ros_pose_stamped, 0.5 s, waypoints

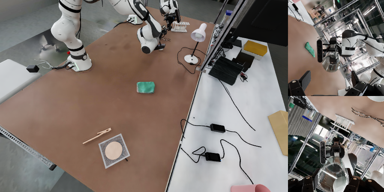R 524 -12 250, -1 100 0, -87 -1 -49, 55. L 519 100 254, 2 -100 0, -50 -1 86, 82. Camera 825 -1092 760, -20 55 -81, 90 43 7
right_pose: {position: {x: 0.5242, y: -0.0122, z: 0.2499}, orientation: {x: -0.614, y: 0.353, z: 0.360, w: 0.607}}
right_gripper: {position: 0.0552}
left_pose: {position: {x: 0.5187, y: 0.0999, z: 0.2545}, orientation: {x: 0.685, y: -0.177, z: 0.191, w: 0.680}}
left_gripper: {position: 0.0821}

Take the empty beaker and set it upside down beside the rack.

right_pose: {position: {x: 0.5243, y: -0.0124, z: 0.2507}, orientation: {x: -0.613, y: 0.352, z: 0.360, w: 0.608}}
right_gripper: {position: 0.0149}
left_pose: {position: {x: 0.5196, y: 0.0322, z: 0.2533}, orientation: {x: 0.685, y: -0.176, z: 0.191, w: 0.681}}
left_gripper: {position: 0.0817}
